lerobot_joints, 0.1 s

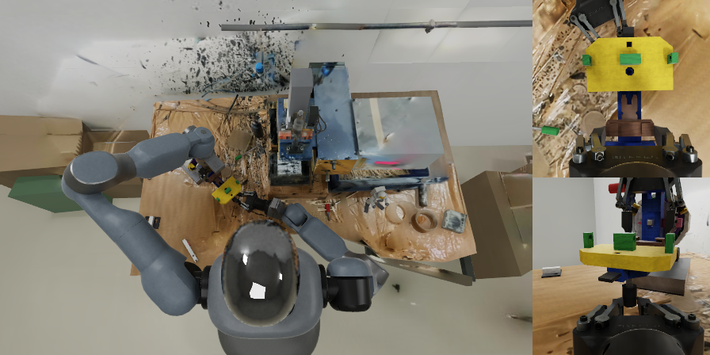R joints -54 65 -17 93 16 5 -23, 381 152 44, 36 92 -17, 93 -37 0, 19. L joints -60 -52 112 -101 -19 1 57, 442 214 116, 0 3 -100, -68 73 2, 63. Camera -16 -15 1283, 36 1 -93, -1 -100 -1
{"right_j1.pos": -54.3, "right_j2.pos": 65.1, "right_j3.pos": -17.2, "right_j4.pos": 92.5, "right_j5.pos": 16.4, "right_j6.pos": 4.5, "right_j7.pos": -23.3, "right_grip.pos": 19, "left_j1.pos": -59.8, "left_j2.pos": -52.0, "left_j3.pos": 111.7, "left_j4.pos": -101.2, "left_j5.pos": -18.7, "left_j6.pos": 1.4, "left_j7.pos": 56.7, "left_grip.pos": 61}

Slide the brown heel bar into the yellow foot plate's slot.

{"right_j1.pos": -53.9, "right_j2.pos": 65.3, "right_j3.pos": -17.1, "right_j4.pos": 92.6, "right_j5.pos": 16.7, "right_j6.pos": 4.5, "right_j7.pos": -23.7, "right_grip.pos": 3, "left_j1.pos": -59.8, "left_j2.pos": -52.0, "left_j3.pos": 111.7, "left_j4.pos": -101.2, "left_j5.pos": -18.7, "left_j6.pos": 1.4, "left_j7.pos": 56.7, "left_grip.pos": 45}
